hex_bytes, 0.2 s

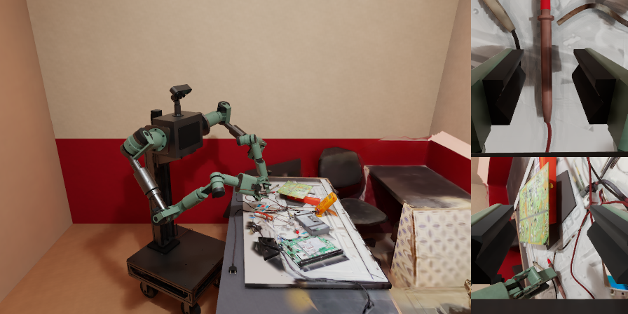R 167 714 1450, 78 43 46, -25 88 -41, 50. L 186 817 1682, 26 96 6, 25 -1 -97, 34. Base. Head 0 40. Camera 874, 0 34 94, 100 0 0

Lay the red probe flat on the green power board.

8008008008008008004FE7FC80082D8007F98088C5800800800800800
